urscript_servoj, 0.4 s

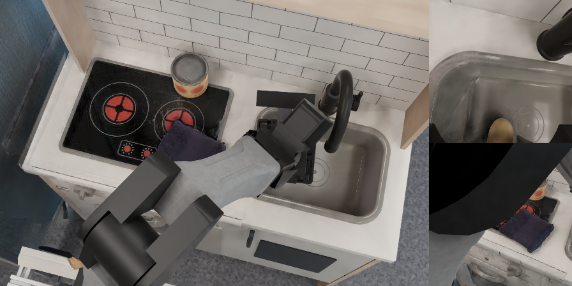R joints -32 119 71 -13 -8 -37, 376 -235 -39, 48 -14 -87, 8 -98 20, 47. Camera 61 -181 874, 34 9 -94, 25 -97 0
servoj([-0.5502, 2.0690, 1.2315, -0.2249, -0.1350, -0.6465])
rq_move(92)

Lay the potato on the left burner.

servoj([-0.5546, 2.0732, 1.2315, -0.2217, -0.1368, -0.6465])
rq_move(96)
